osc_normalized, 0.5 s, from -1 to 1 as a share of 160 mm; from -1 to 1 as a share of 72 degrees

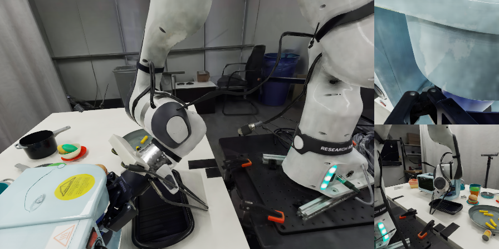R 583 104 89, 78 47 -42, 51 -86 -1, 68. Camera 376 377 461, -6 -88 -47, -100 9 -4

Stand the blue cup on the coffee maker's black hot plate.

[0.001, 0.001, -0.019, 0.000, 0.000, 0.000, 0.35]
